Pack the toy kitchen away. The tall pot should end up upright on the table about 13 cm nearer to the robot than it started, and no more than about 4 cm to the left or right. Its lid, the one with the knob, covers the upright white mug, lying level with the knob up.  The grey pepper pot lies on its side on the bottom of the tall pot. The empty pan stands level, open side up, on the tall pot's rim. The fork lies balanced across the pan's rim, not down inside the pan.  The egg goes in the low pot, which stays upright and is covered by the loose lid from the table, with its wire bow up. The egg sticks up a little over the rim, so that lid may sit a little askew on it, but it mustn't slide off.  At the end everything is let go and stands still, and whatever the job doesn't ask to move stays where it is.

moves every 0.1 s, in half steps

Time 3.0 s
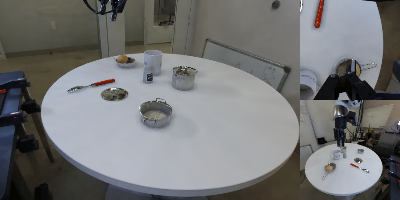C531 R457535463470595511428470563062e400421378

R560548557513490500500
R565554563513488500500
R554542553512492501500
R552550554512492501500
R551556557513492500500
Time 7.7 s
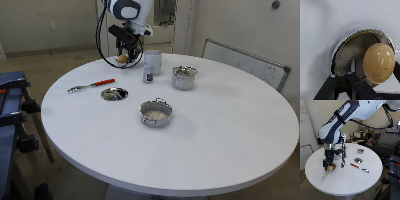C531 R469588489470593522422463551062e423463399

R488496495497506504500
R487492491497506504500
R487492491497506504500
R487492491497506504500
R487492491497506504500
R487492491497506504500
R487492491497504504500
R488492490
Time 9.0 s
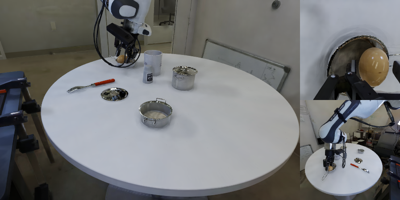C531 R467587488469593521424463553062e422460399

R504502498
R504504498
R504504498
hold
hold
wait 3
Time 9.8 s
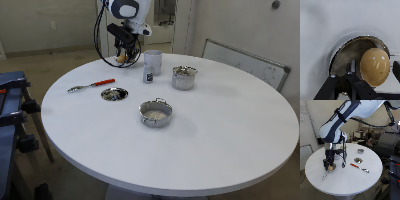C531 R467587488469593521424463553062e422460399

R501502502500500500460
R501502502500500500460
R501502502500500500460
R501502502500500500460
R501502502500500500460
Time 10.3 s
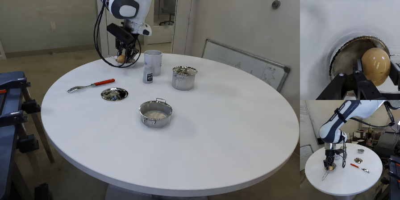C531 R467587488469593521424463553044e422460399

R501502502500500500460
R495482494498502501460
R487462484496504502490
R494432470494512501490
R500404455490520498490
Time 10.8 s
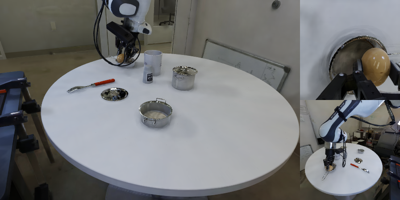C531 R467584487470593521425463556044e421458398

R510398435489524496490
R514406417490526494490
R515420405490526494490
R516442398491526496490
R518458394493524495490
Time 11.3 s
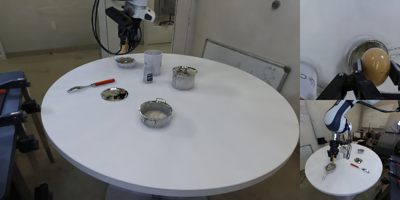C531 R473571475475595519433469568044e417444392

R521470395496524496490
R523478394496522496490
R522482397496522496490
R524484401496522496490
R514486430497516495490
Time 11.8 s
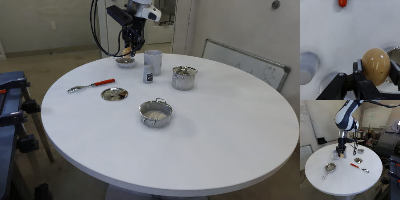C531 R479569456478596518442472577044e416437385

R513486433497516495490
R516488429497516495490
R521488418497518495490
R516488434500514496490
R518486428500516496490
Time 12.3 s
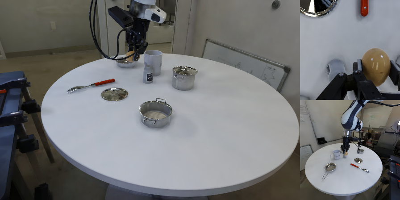C531 R484568443481597517449475582044e415434381

R519486426500516496490
R520486416499516494490
R513486433499512494490
R514486430499514494490
R517486427499514494490
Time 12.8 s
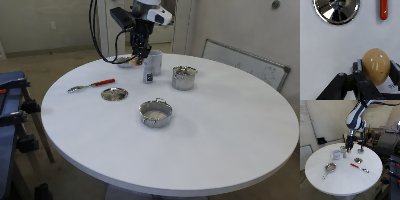C531 R488568430484597517456477587044e415431377

R520486416499516494490
R515486432499512494490
R516486429499514494490
R518486428499514494490
R521486418499516494490
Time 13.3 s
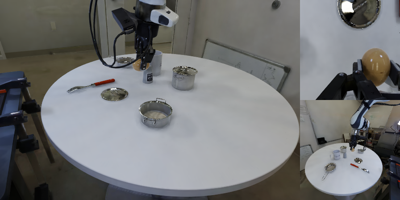C531 R493567416486598516464480591044e415429372

R514488435501512493490
R517488431501512493490
R518488428501512493490
R521488418498514492490
R517488436499510494490
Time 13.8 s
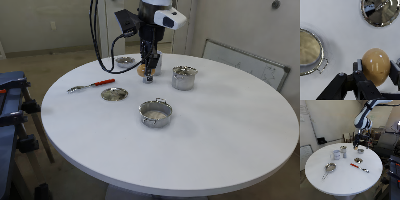C531 R498566402490598516474482595044e415428368

R518490433501510493490
R519492430501512493490
R522494419501512493490
R516494434501508493490
R518498433501510493490
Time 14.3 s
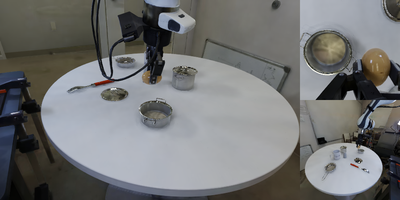C531 R502566388493598516482483597044e416428365

R519504432501510493490
R520508429498510492490
R517510440499508494490
R516520452499506494490
R513528464501504493490
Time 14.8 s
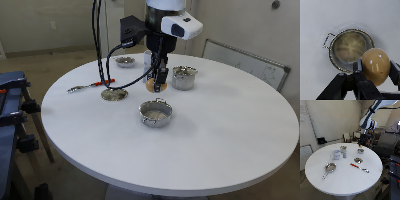C531 R505567376495599515489484598044e417428361

R512534471501502493490
R512534476
R512528478500500496490
R512522485
R513520491
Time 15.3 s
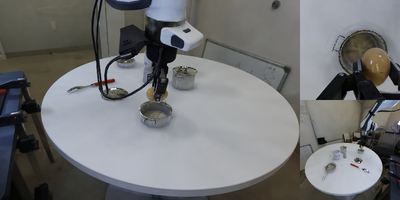C531 R506572372496599515492485598044e419430361

R515522495
R514524497
R514524497
R515518499
R516512501
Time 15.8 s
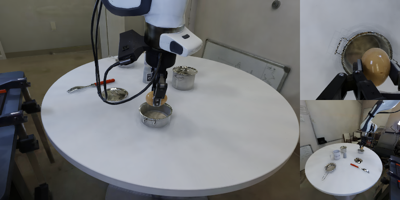C531 R505575371496599515492485599044e421431361

R517508503502498495490
R517506503502498495490
R513506504
R508506503
R505504502
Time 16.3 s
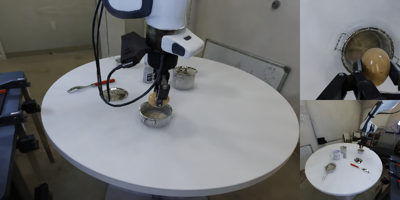C531 R507575371498599515491485598044e422432360

hold
hold
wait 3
R500512500
R501526502499500498490
R508540503
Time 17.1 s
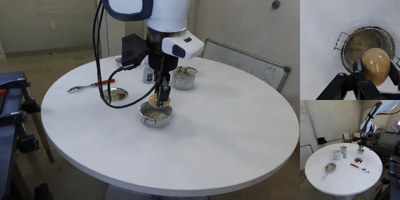C531 R508577371499599515491485598044e423434360

R514550502
R513554500
R513554500
R509546500
R506538499
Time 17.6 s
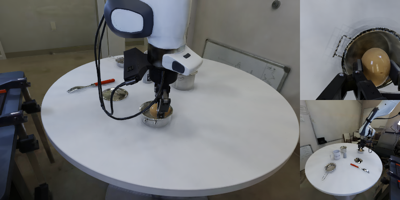C531 R509586371499599515491485598044e427439361

R496518500
R487500500501500502490
R484496499
R484496499
R484496499501500502514
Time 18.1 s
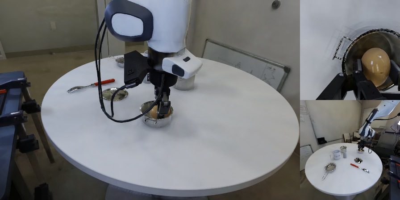C531 R509587372499599515491485598044e428440361

R484496499501500502508
R484496499501500502508
R486496498
R479470499
R473446500501500502500
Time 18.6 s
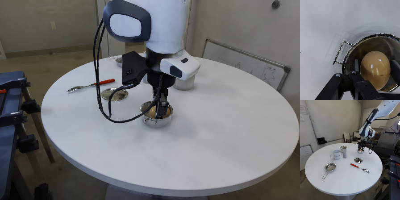C531 R507587371498599516491484598052e427439360

R478408500
R480380501
R470374511496512506500
R457380517491526509500
R438422538486538507500
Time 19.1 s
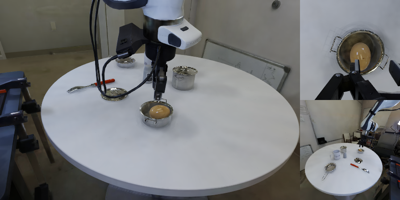C531 R505569374499599517498483599052e417428360

R426464557485544505500
R432492552485538505500
R435512549486536503487
R439518544485536501487
R440522546485538501490
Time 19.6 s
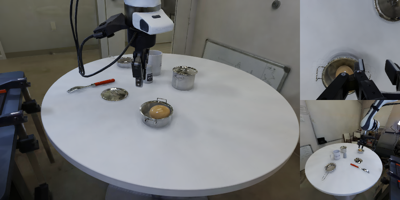C531 R493568386499599512520489597039e410423366

R455514531487530500500
R455514536488528499500
R455516539488530499500
R447522547487534500500
R457518539488528499500
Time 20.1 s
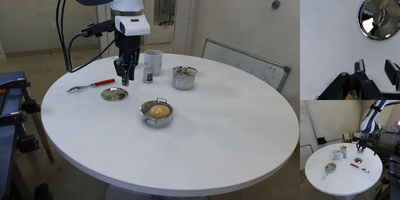C531 R482573395498600507538494592039e407423372

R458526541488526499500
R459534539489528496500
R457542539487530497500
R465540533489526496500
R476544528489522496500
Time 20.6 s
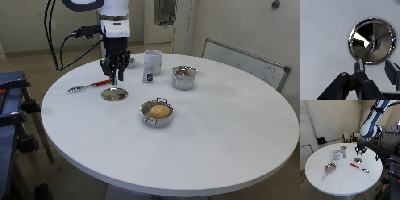C531 R472578404498600504551498586039e405424379

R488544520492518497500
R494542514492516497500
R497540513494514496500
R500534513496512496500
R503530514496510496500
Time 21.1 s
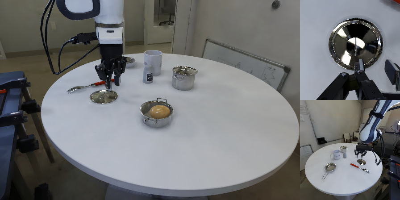C531 R469584406499600501556500583039e406427383

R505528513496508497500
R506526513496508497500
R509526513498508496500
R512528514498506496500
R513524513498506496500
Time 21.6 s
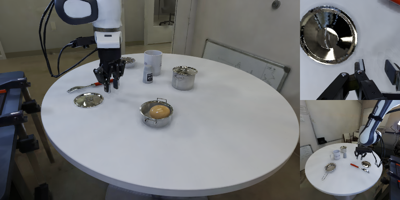C531 R467587407499600501558500582039e407429385

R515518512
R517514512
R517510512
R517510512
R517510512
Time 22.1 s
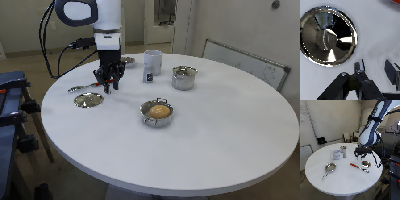C531 R468588407499600500558500581039e407430386

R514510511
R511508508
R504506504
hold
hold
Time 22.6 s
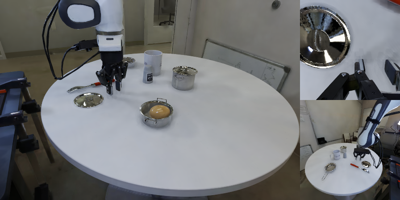C531 R469590409500600500560500580039e408432388

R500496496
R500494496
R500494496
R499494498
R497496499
